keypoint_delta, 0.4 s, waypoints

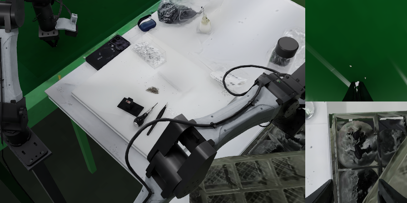R 342 797 487, 40 87 28, 67 -8 -74, 50. L -362 982 931, -1 100 0, 16 0 -99, 4. Camera 960, 0 82 57, 100 0 0

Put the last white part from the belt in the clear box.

R500500500496502503502501496 L501484497499500502501500493
